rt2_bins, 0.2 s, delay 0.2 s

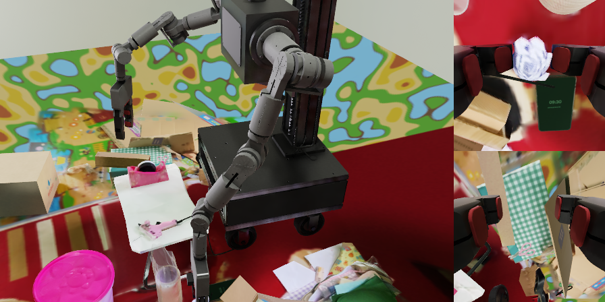R 593 -554 272, 6 -4 -100, -43 -90 1, 106. L 410 414 5, 5 -1 -100, -13 -99 0, 32. Base. Camera 571 1414 1435, -22 -80 -56, -96 26 0

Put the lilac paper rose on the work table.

0 127 128 127 128 128 128 1 128 128 128 128 130 129 204 128 128 128
